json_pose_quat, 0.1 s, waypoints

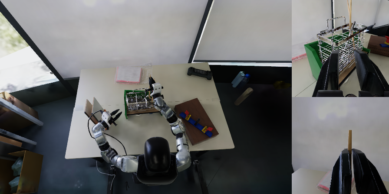R 474 14 376, 93 28 25, 30 -95 -7, 4. L 317 215 248, 68 -73 -1, -73 -68 2, 21. Camera -99 42 1175, 49 0 -87, -3 -100 -2
{"right": {"position": [0.474, 0.014, 0.376], "rotation": [0.140, -0.610, -0.067, -0.777], "gripper": 0.004}, "left": {"position": [0.317, 0.215, 0.248], "rotation": [0.286, 0.654, -0.277, 0.643], "gripper": 0.021}}

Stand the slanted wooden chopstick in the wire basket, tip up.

{"right": {"position": [0.469, 0.016, 0.346], "rotation": [0.133, -0.616, -0.080, -0.772], "gripper": 0.000}, "left": {"position": [0.317, 0.216, 0.248], "rotation": [0.287, 0.651, -0.280, 0.644], "gripper": 0.022}}
